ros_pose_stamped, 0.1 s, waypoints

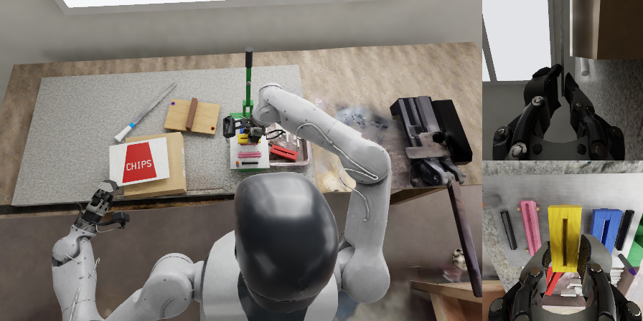R 480 6 99, 0 25 -97, 100 -2 -1, 33. L 326 515 91, 90 -44 -3, -3 1 -100, 3. Camera 57 57 1015, 34 -1 -94, -6 -100 -1
right_pose: {position: {x: 0.4799, y: 0.0056, z: 0.0988}, orientation: {x: -0.710, y: -0.693, z: -0.086, w: 0.090}}
right_gripper: {position: 0.0334}
left_pose: {position: {x: 0.3260, y: 0.5155, z: 0.0912}, orientation: {x: -0.381, y: 0.608, z: -0.591, w: 0.370}}
left_gripper: {position: 0.0030}

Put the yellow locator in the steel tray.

right_pose: {position: {x: 0.4582, y: -0.0232, z: 0.0988}, orientation: {x: -0.708, y: -0.693, z: -0.093, w: 0.093}}
right_gripper: {position: 0.0219}
left_pose: {position: {x: 0.3266, y: 0.5149, z: 0.0933}, orientation: {x: -0.379, y: 0.607, z: -0.592, w: 0.370}}
left_gripper: {position: 0.0000}
